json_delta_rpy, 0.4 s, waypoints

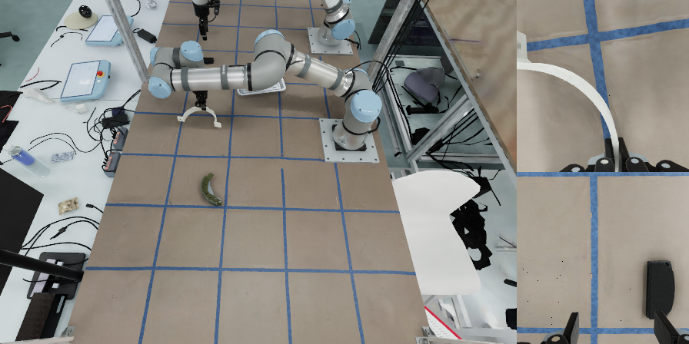R 714 -221 114, -1 0 -100, -1 100 0, 70. L 683 240 53, 0 0 -100, -13 -99 0, 8. Camera 453 1113 1007, -3 -49 -87, -100 -1 4

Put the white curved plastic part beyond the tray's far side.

{"right": {"position": {"x": 0.0, "y": 0.2, "z": 0.0}}, "left": {"position": {"x": -0.3, "y": 0.8, "z": -11.5}, "grip": 0.00}}
